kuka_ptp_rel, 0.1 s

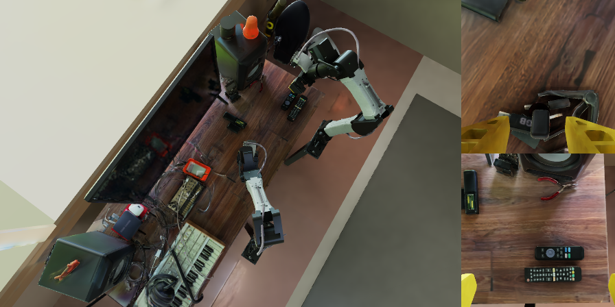R joints -13 76 98 -84 -5 -11, 268 -358 325, 48 -1 -88, -1 -100 0, 94. L joints -46 102 59 -12 8 13, 284 -12 71, 30 -49 -82, -87 -48 -3, 39. Camera 221 236 1251, 11 -17 -98, -83 -55 0

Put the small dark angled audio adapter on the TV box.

L: PTP_REL {A1 0.05, A2 0.23, A3 0.52, A4 -0.58, A5 0.13, A6 0.39}
L: GRIP(30.4)
